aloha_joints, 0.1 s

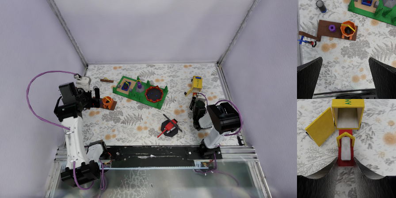R joints 10 99 12 68 21 7, 350 -304 48, 94 -20 -29, -21 -98 0, 30. L joints 17 54 65 -54 17 14, 244 340 263, 76 -6 -64, -8 -100 0, 88. Camera -170 14 965, 51 2 -86, 0 -100 -2
[0.302, 0.950, 1.135, -0.943, 0.300, 0.251, 0.99, 0.173, 1.720, 0.209, 1.187, 0.372, 0.121, 0.33]

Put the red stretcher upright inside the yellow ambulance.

[0.302, 0.950, 1.135, -0.943, 0.300, 0.251, 1.00, 0.173, 1.706, 0.212, 1.181, 0.386, 0.123, 0.00]
